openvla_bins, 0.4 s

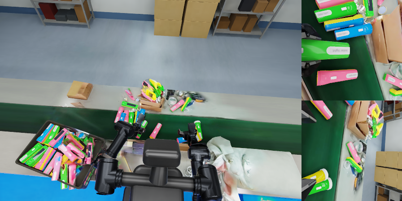R 280 229 1327, -7 -34 94, 100 -7 5, 107. L -80 239 1389, 20 13 97, 90 37 -23, 43. Camera 1388, 2 -57 -82

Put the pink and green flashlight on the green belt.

128 128 128 128 128 128 255 150 120 153 128 133 133 0
